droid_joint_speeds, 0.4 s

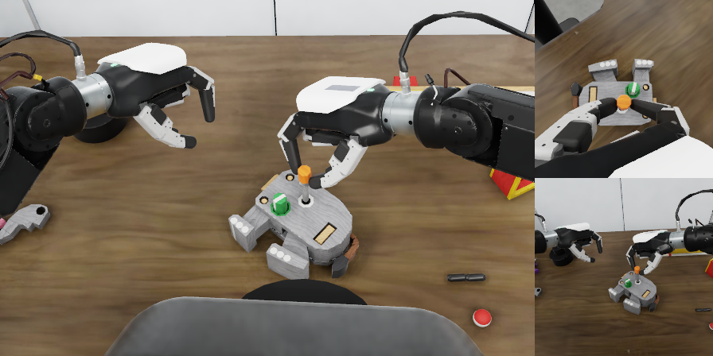R joints -72 -35 87 13 19 -5 10, 460 -7 111, -42 42 -80, 68 74 4, 15, tips -5 125 180, -4 158 176, -14 122 115, -33 124 111, -52 127 109. L joints -39 35 -35 22 5 -6 -33, 532 129 120, -25 -53 -81, 84 -53 8, 29, tips 9 118 180, 8 166 176, 17 123 114, 36 124 110, 55 127 108. Camera -5 -6 864, 52 5 -85, 0 -100 -6

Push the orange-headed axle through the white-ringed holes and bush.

[0.01, 0.01, 0.00, 0.01, -0.01, 0.00, 0.00, 1.00, 0.000, 0.000, 0.000, 0.000, 0.000, 0.000, 0.000, 0.000, 0.000, 0.000, 0.000, 0.000, 0.000, 0.000, 0.000, 0.00, 0.00, 0.00, 0.00, 0.00, 0.00, 0.00, 0.66, 0.000, 0.000, 0.000, 0.000, 0.000, 0.000, 0.000, 0.000, 0.000, 0.000, 0.000, 0.000, 0.000, 0.000, 0.000]
